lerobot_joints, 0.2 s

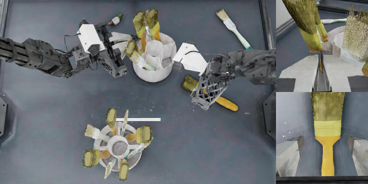R joints -19 1 46 -3 38 16, 90 -199 32, 4 6 -100, 86 -50 0, 58. L joints 23 25 40 0 -58 0, 204 3 110, 41 -90 -12, -91 -42 1, 0. Camera -148 -4 822, 28 0 -96, -1 -100 0
{"right_j1.pos": -19.0, "right_j2.pos": 1.0, "right_j3.pos": 46.4, "right_j4.pos": -3.5, "right_j5.pos": 37.6, "right_j6.pos": 16.2, "right_grip.pos": 94, "left_j1.pos": 23.2, "left_j2.pos": 24.7, "left_j3.pos": 39.9, "left_j4.pos": 0.3, "left_j5.pos": -57.8, "left_j6.pos": -0.3, "left_grip.pos": 0}

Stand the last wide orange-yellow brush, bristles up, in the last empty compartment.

{"right_j1.pos": -20.1, "right_j2.pos": 4.9, "right_j3.pos": 45.7, "right_j4.pos": -3.6, "right_j5.pos": 34.1, "right_j6.pos": 15.1, "right_grip.pos": 94, "left_j1.pos": 22.8, "left_j2.pos": 25.9, "left_j3.pos": 41.5, "left_j4.pos": 0.3, "left_j5.pos": -56.0, "left_j6.pos": 0.0, "left_grip.pos": 0}
